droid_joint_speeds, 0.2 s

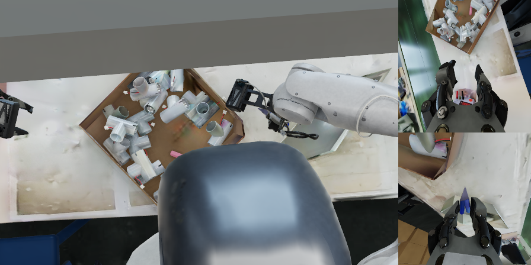R joints 7 -46 -27 -106 -10 4 60, 364 -166 107, 6 6 -100, 89 -46 2, 25. L joints -46 -31 82 -78 84 -27 64, 369 383 234, 0 -67 -74, -91 30 -28, 42. Camera 126 32 1257, 18 -1 -98, -8 -100 0

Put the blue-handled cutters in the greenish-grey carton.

[0.06, 0.87, -0.05, -0.38, -0.38, -0.52, 0.04, 1.00, 0.00, 0.00, 0.00, 0.00, 0.00, 0.00, 0.00, 0.65]
